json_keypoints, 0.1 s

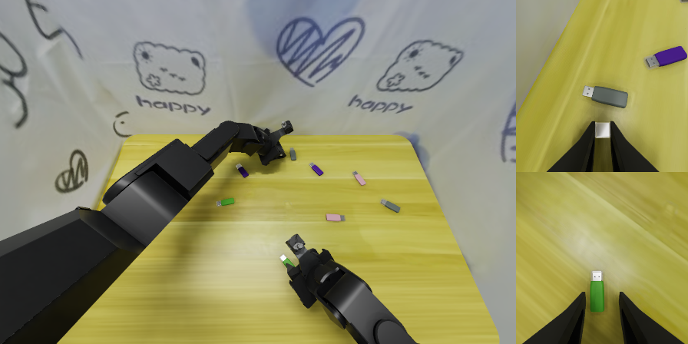R 283 -63 53, 43 36 -83, 65 -76 1, 33. L 623 -47 18, 22 -66 -72, -95 -32 1, 15. Base. Camera 218 24 593, 50 1 -87, 2 -100 0
{"right": {"points": [231.6, -106.1, 152.3, 265.9, -43.2, 52.5, 300.0, -83.4, 52.8]}, "left": {"points": [597.0, 31.5, 104.9, 606.5, -52.9, 18.4, 639.4, -41.8, 18.1]}, "base": [0.0, 0.0, 0.000]}

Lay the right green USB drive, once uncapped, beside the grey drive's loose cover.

{"right": {"points": [231.4, -106.0, 148.0, 265.8, -42.6, 48.4, 300.3, -83.3, 48.7]}, "left": {"points": [597.0, 31.6, 104.8, 613.4, -50.5, 18.2, 632.3, -44.1, 18.0]}, "base": [-0.1, 0.0, -0.001]}
